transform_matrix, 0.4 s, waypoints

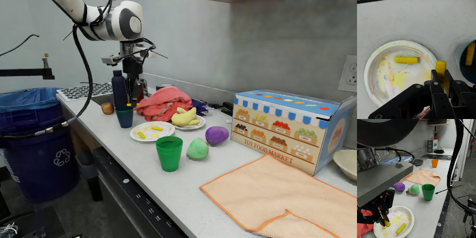R 545 331 123, -11 -1 -99, 19 98 -3, 12. Camera 163 -340 351, 63 68 -37, 73 -69 -2
matrix: -0.976 0.188 -0.113 0.545 0.191 0.982 -0.012 0.331 0.109 -0.034 -0.993 0.123; gripper: 0.012

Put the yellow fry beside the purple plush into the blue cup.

matrix: -0.961 0.199 -0.191 0.544 0.196 0.980 0.038 0.392 0.195 0.000 -0.981 0.121; gripper: 0.000
